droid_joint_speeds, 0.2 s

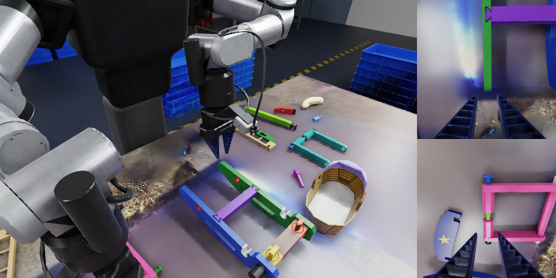R joints -64 -50 42 -57 -72 88 7, 467 -302 69, 0 2 -100, -99 -15 0, 35. L joints -79 42 -71 -113 66 88 -3, 334 52 96, 21 1 -98, 4 -100 0, 32. Camera 720 -321 550, -61 51 -60, 64 77 0

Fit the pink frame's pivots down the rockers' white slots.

[0.01, -0.02, 0.00, 0.01, 0.01, 0.00, -0.01, 0.67, -0.03, 0.01, -0.04, 0.00, 0.02, -0.03, -0.01, 0.68]
